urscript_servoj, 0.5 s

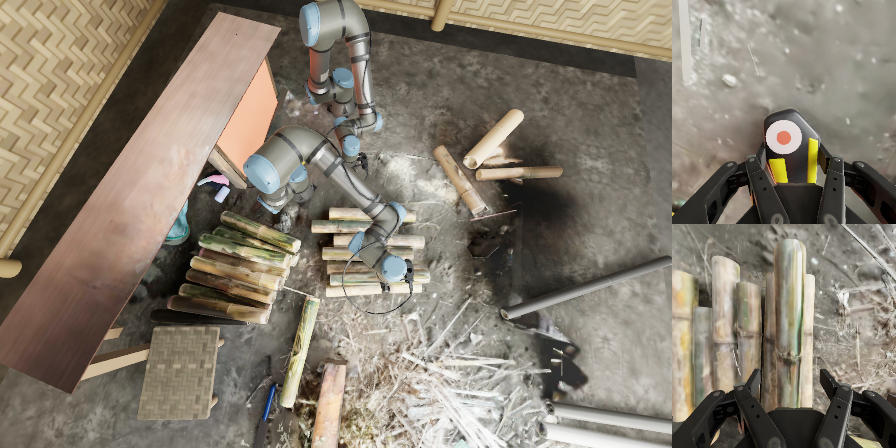R joints -96 -106 -93 -69 93 -41, 542 -578 191, 8 3 -100, 42 -91 0, 88. L joints -127 -104 -125 -42 89 -83, 207 -132 16, 0 0 -100, 57 -82 0, 72. Camera 394 -732 1230, -11 26 -96, 92 39 0
servoj([-1.6668, -1.8465, -1.6250, -1.2089, 1.6222, -0.7194]) # right
rq_move(0) # right
servoj([-2.2191, -1.8235, -2.1806, -0.7273, 1.5487, -1.4464]) # left
rq_move(45) # left

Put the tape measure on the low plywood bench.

servoj([-2.2319, -1.6073, -2.0860, -1.0366, 1.5467, -1.4478]) # left
rq_move(161) # left
